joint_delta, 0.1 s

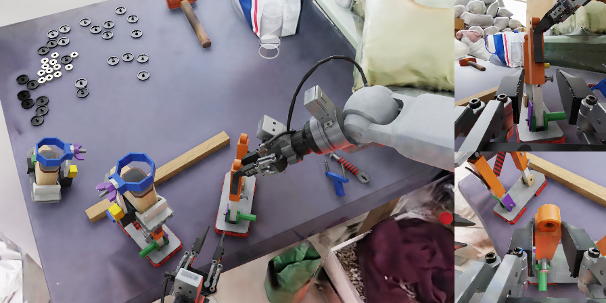R joints 18 29 -76 82 76 -13 -38, 558 -180 187, 31 73 -61, 80 -55 -25, 26. L joints 43 -60 42 -83 -25 -37 -14, 465 -84 140, 68 -71 16, -72 -69 -1, 33. Camera 107 52 1030, 50 -23 -84, -42 -91 0

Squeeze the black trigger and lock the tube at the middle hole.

R495502498498498505502486
